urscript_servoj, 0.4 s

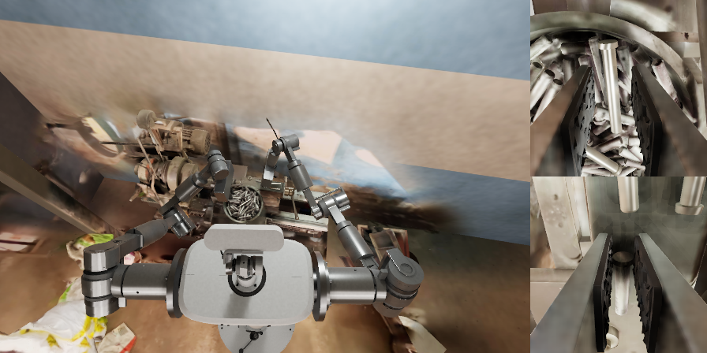R joints 159 -105 -111 -40 22 102 126, 564 -32 209, 3 17 -99, -99 14 -1, 10. L joints -126 -100 140 -98 -30 121 -151, 463 128 251, 0 -10 -100, 100 -9 0, 18. Camera -126 -36 1414, 51 0 -86, 2 -100 1
servoj([2.7730, -1.8307, -1.9289, -0.6903, 0.3917, 1.7802, 2.1985]) # right
rq_move(227) # right
servoj([-2.1983, -1.7436, 2.4488, -1.7175, -0.5238, 2.1192, -2.6325]) # left
rq_move(205) # left

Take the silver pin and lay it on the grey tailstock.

servoj([2.7736, -1.8304, -1.9289, -0.6870, 0.3928, 1.7776, 2.1887]) # right
rq_move(186) # right
servoj([-2.1539, -1.7518, 2.4306, -1.7128, -0.4699, 2.0981, -2.6399]) # left
rq_move(210) # left
